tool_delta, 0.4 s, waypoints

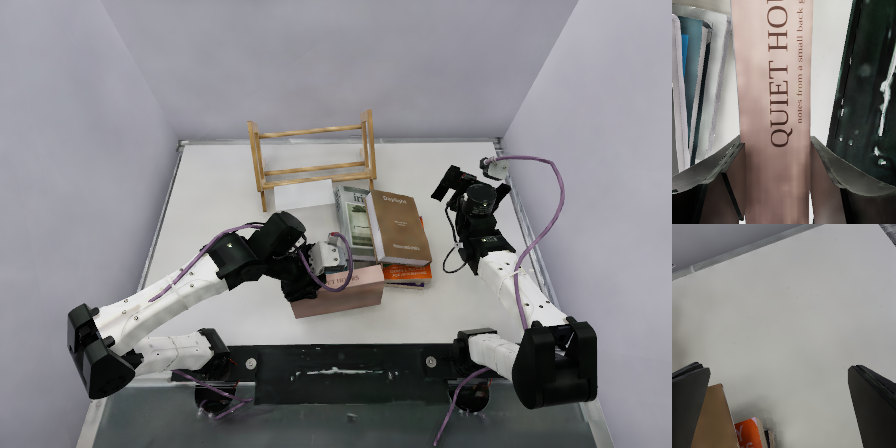R 314 728 553, 23 22 95, 94 19 -27, 86. L -54 765 304, 65 76 6, 16 -6 -98, 36. Camera 956, 0 85 52, 100 0 0

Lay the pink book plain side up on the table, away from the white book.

R500500500 L525473372516523443464
